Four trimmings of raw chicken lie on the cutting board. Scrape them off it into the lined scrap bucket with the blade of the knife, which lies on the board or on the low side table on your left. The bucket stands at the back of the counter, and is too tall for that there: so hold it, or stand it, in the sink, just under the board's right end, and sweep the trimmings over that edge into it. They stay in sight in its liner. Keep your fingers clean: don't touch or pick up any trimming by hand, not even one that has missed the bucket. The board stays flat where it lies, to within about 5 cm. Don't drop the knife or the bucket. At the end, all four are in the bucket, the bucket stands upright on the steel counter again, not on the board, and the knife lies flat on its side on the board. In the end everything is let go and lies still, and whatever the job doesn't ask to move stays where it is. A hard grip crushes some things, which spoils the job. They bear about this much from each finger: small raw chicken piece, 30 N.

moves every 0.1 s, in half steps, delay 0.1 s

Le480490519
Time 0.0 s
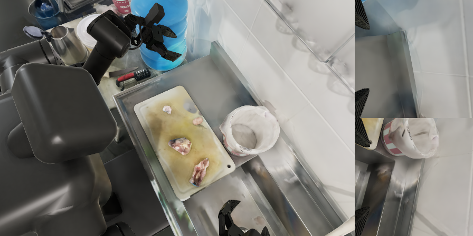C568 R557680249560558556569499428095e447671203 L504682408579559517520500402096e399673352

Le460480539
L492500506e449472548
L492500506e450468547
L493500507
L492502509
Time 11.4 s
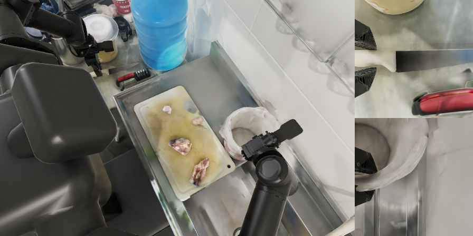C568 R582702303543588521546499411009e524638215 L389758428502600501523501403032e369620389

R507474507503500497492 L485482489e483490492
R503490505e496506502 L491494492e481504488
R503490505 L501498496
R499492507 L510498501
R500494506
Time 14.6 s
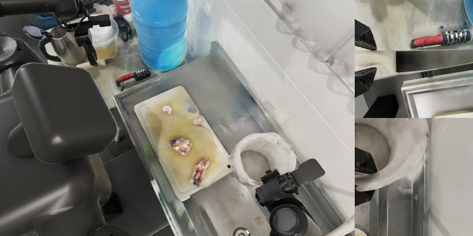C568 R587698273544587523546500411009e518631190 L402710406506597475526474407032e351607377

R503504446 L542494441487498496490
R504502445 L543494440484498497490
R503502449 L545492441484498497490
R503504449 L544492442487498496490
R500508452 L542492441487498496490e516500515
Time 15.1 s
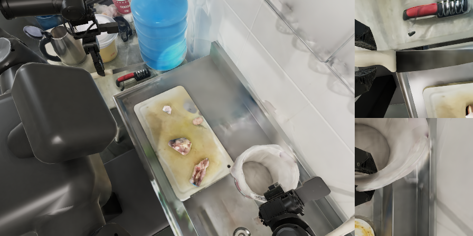C568 R587698262544587523547500411009e515626182 L413708390509592463527462412032e354611380

R497510452 L542492441486498498490e519494520
R493514456 L535496446487498499490
R492518458 L537496444486496498490
R488524462 L539496441486496498490
R485528465 L541498443489498498490e524488521
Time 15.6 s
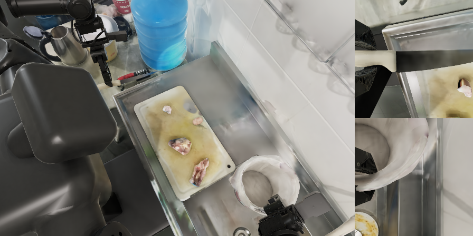C568 R586701253544587523546500411009e511622176 L424706375513587452528451418032e359612384

R481532470 L539500441487498496490e524484521
R477536471 L531502439486498501490
R475540474 L531504436486498501490
R472542475 L532504437487498499490
R472542475 L531506436489498501490
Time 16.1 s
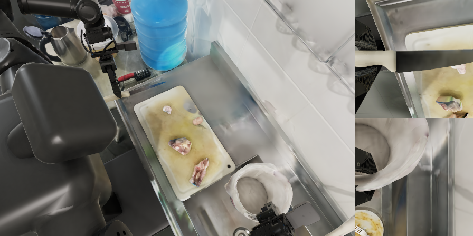C568 R583708247545586523546500411009e508619172 L435706360517581443528441424032e365610389

R472542475 L530506433489500501490
R473542476 L532506435487500499490
R472542477 L530504433487500499490
R472542477 L530506433489500501490
R472542477 L530506433489500501490
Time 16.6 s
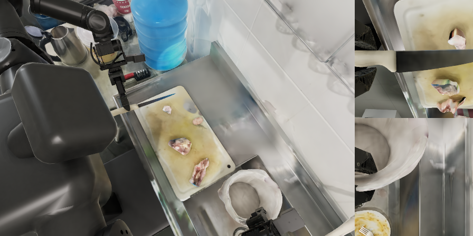C568 R577717243545586523546500411009e505619169 L445707344519575436528434431032e373609394

R472542477 L529506435487500499490
R471542479e485510492 L529506432487498499490
R471540479e485510492 L529504432489498501490
R468542482 L527504431489500501490
R467544483 L529506432487500499490
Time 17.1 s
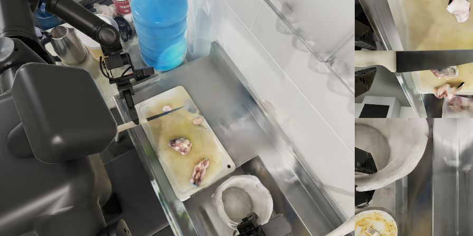C568 R572726239545586523546499411009e503620168 L456707329522568430528427438032e386609399

R468542485 L529506432487500499490
R469542483 L528506433489500501490
R471542482 L529504432487500499490
R468542482 L532502432490500499490
R467542483 L532504435492500500490e575512500
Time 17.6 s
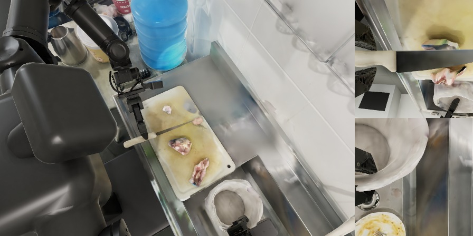C568 R566735236545586523546499411009e500622167 L465708313524561424528421446032e403611401

R468542482 L533502433493500499490e575512497
R469542483 L531504436
R469542483 L532500435
R468542485 L535498434
R467542483 L535500434
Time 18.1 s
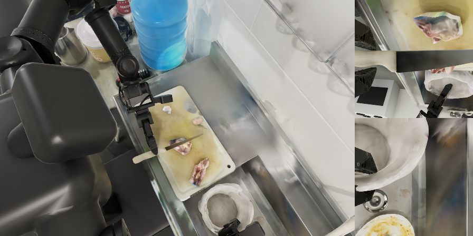C568 R559744233545586523546499411009e498626167 L475709297525558423528419448032e420615400

R467542483 L533502436
R470538489 L526518453
R473534494 L518532468
R476524506 L508546485
R481516510 L501546493
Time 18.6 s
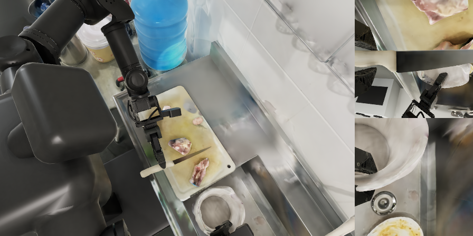C568 R553752231544587523546499411009e495630167 L482713286525558422527419448032e433621395

R485510511 L500544500
R492506506 L497528500
R492504506 L497522500
R493502507 L497522500
R492502509e490510499 L496524502
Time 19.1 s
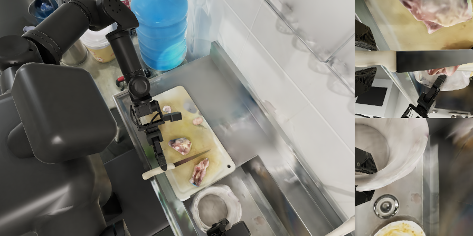C568 R551754233544587522546499411009e494633168 L483720285525558422527419449032e435625393

R493502510e490510499 L496520502
R492502506 L499516501
R492502503 L499514501
R495502503 L499514501
R493502505 L497516500
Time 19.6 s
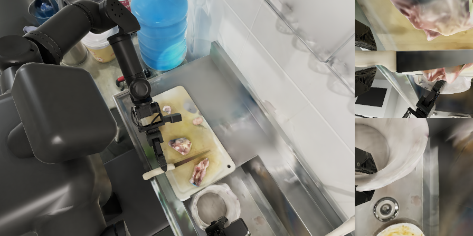C568 R550754235544587522546499411009e493634168 L483724285525558422527419449032e436627391

R495502506 L497514500
R496502502 L497510500
L497504500
hold
hold
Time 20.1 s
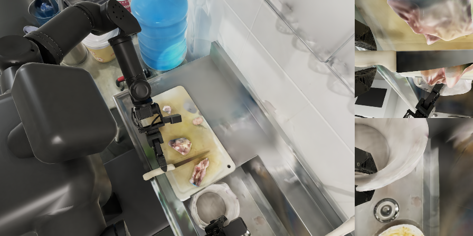C568 R549754236544587523546500411009e493635168 L483726285525558422527419449032e438629390

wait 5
L510504477
L520508454
L528502439499502499490
L532500437499504499490
L536500439500506500490
L536498439
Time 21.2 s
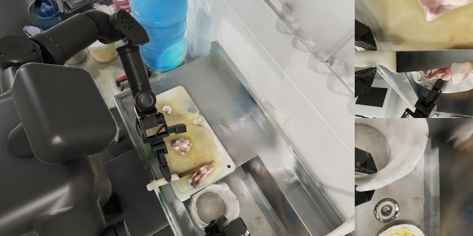C568 R549754236544587522546499411009e493635168 L488727274524558422527419448032e445633384

L536498439
L535498434
L536498433
L537498431
L521484465
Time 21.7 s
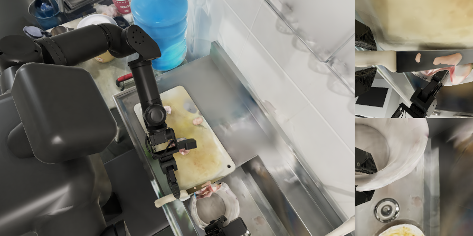C568 R549754235544587522546499411009e493635168 L496727258522558421526419448032e453637375

L503468497
L485464532
L476464545e463480550
L469468555e453478555
L466466553
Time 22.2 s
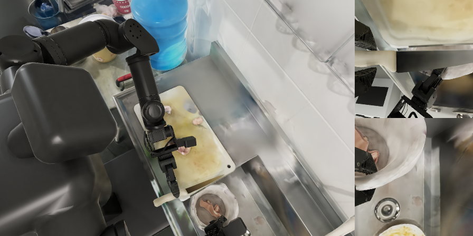C568 R549755235544587522546499411009e493635168 L494721262523558422526419448032e451634378

L468466554
L466468556500498500490
L466468556
L463468556
L463476556
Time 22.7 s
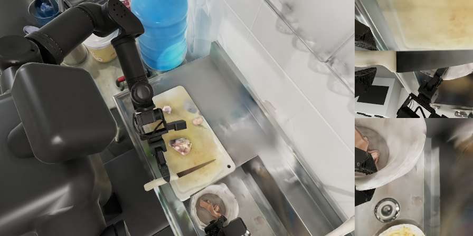C568 R549754235544587522546499411009e493635168 L485713275523558422527419448032e438627390

L465482557
L462490560500498500490
L464496561
L461500562
L464498561500498500490
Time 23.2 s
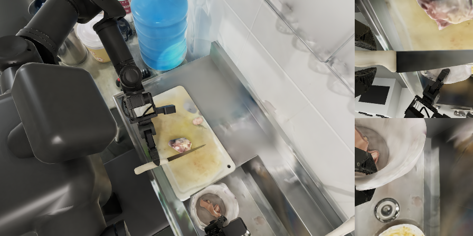C568 R549754235544587522546499411009e493635168 L475710290524557422527418449032e423620398

L464498561
L462498560
L464498561500496500490
L467502564
L473514554
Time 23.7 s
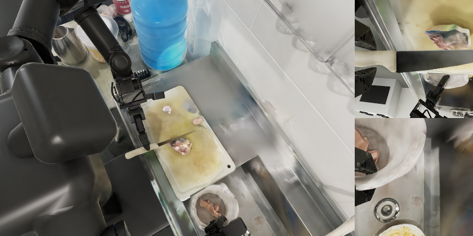C568 R549754235544587522546499411009e493635168 L465710305525557422527418450032e408615401

L481524542
L490538523
L493544510
L496540502
L497524500
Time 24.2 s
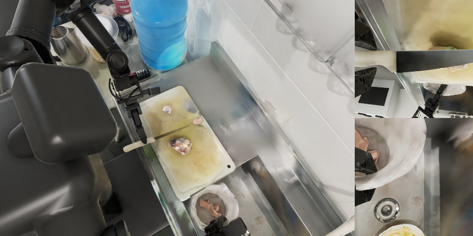C568 R549754235544587522546499411009e493635168 L462717312526557422528418450032e405616401

L497520500
L500520500
L499522501
L499518501
L499518501
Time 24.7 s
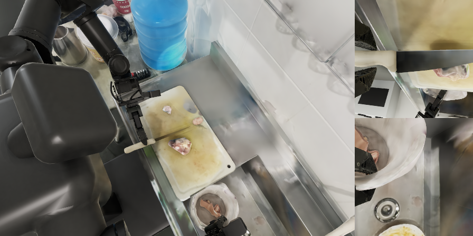C568 R549754235544587522546499411009e493635168 L462722312526557422528418450032e408618400

L500518500
L500518500
L500512500
L499506501
hold
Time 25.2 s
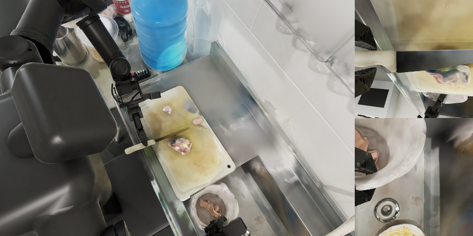C568 R549754235544587522546499411009e493635168 L462725312526557422528418450032e411620400

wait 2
R491500498 L509506481
R484500494 L516508461500502503490
R485502489 L523504445499506501490
R492504490 L530498443499508499490
R497502495 L532498443500508500490
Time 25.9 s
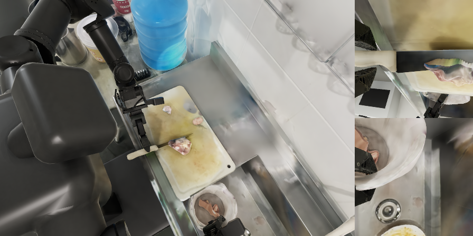C568 R548754235544587523546500411009e493634168 L465727304524557422528419449032e417623398

R498502496 L534498444500508500490
R498502496 L534498444499508499490
R498502496 L534498447500506500490
R498502496 L534498444500504500490
R498502496 L534498442499504499490
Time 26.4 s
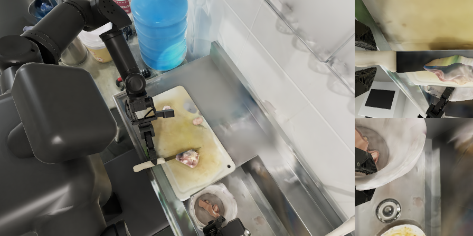C568 R547754235544587523546500411009e493634168 L473727291519558421525419447032e430628394

L532498437
L532498435
L530498433
L530498433
L532496435
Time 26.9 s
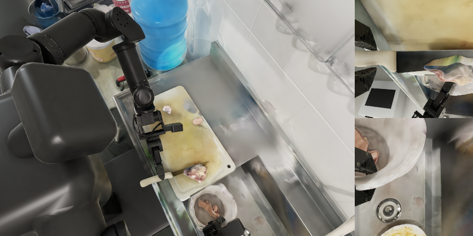C568 R547754235544587523546500411009e493634168 L481727276518557420524419447032e441633386

L533496433
L533498433
L533498433
L532496435
L532496435
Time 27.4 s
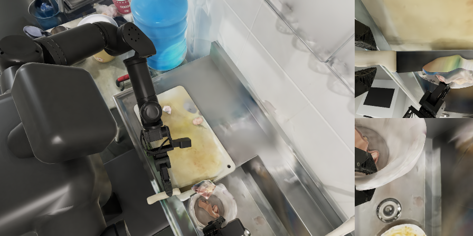C568 R547754235544587522546499411009e493634168 L489727260518557420524419447032e449638377

L517484467
L501470499
R502498504 L485474535
R502498504 L477480552500498500490
R502498504 L468488565
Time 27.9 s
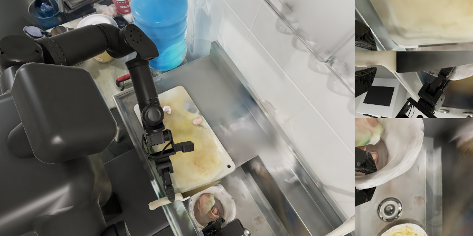C568 R547755234544587522546499411009e493634168 L490723258519557420524418447032e450638377

R502498504 L464486564500498500490
L468488565e446478548
L467488564500498500490
L469488564
L467486564500496500490
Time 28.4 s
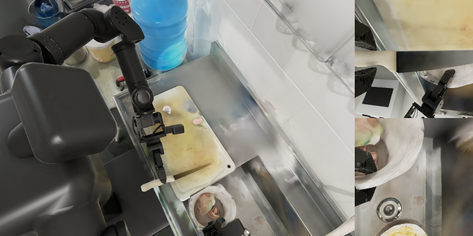C568 R547754234544587522546499411009e493634168 L481721275520557421526419448032e438632388

L465488566
L465488563
L468488565500498500490
L470488567500496500490
L468490565
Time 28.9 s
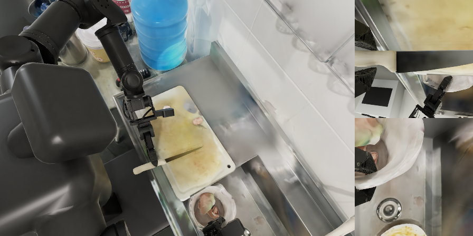C568 R547754235544587522546499411009e493634168 L473719291522557421527419448032e424625396

L468490563500496500490
L469488564
L468488565
L471488568500496500490
L473492569
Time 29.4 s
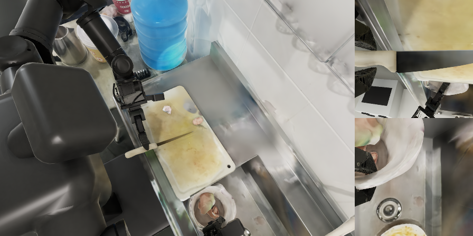C568 R547754235544587522546499411009e493634168 L464716307524557421528418449032e408618400

L471492568501496499490
L473492569
L473492569500496500490
L473494569500494500490
L471498571
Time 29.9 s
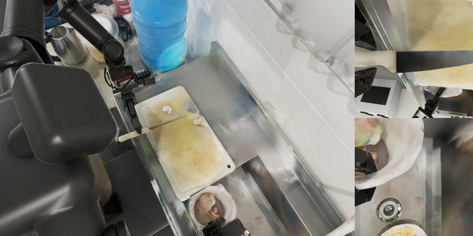C568 R547754235544587522546499411009e493634168 L456714324526557422529418450032e394613400

L470498570
L473500569503496500490
L474500571
L475502566501496499490
L478504564
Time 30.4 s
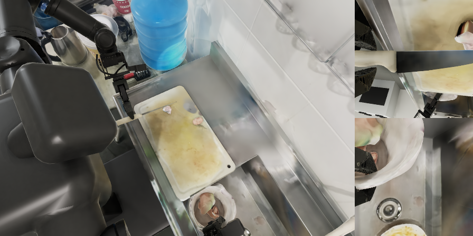C568 R547754235544587522546499411009e493634168 L447714340527557422530418451032e384611398

L487502539500496500490
L496518523
L497528516
L491530513
L493526505
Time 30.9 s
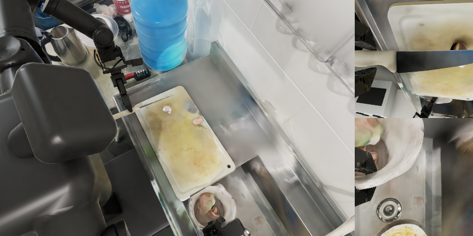C568 R547754235544587522546499411009e493634168 L444718348529557423531418451032e383611398

L497522500
L497520500
L499516501
L500514500
L499512499
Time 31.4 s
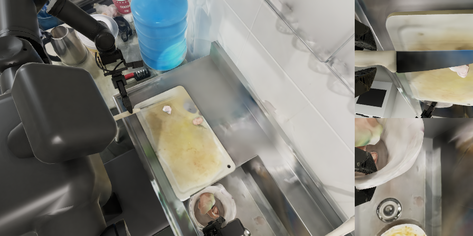C568 R547754235544587522546499411009e493634168 L444723349529557423531418451032e387612399

L499512499
L500512500
L500510500
L500506500
hold
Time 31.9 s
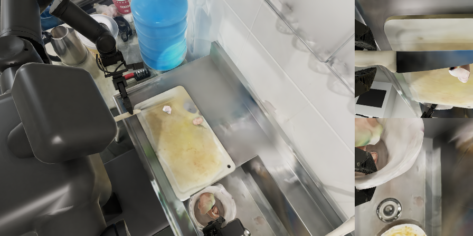C568 R547754235544587522546499411009e493634168 L444725349529557423531418451032e390613399

hold
hold
R515500508 L509504481499500501490
R530500514 L515510462497500503490
R528498511 L521506446
R516498503 L524502441499504501490
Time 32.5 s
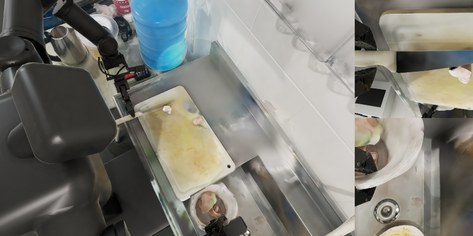C568 R550754236544587523546500411009e493635169 L446727345529557423532418452032e393614400

L526498438497506500490
R498504496 L531496439497508500490
R498502496 L531496439500508500490
R498502496 L531496439499506499490
R498502496 L528496436499506499490
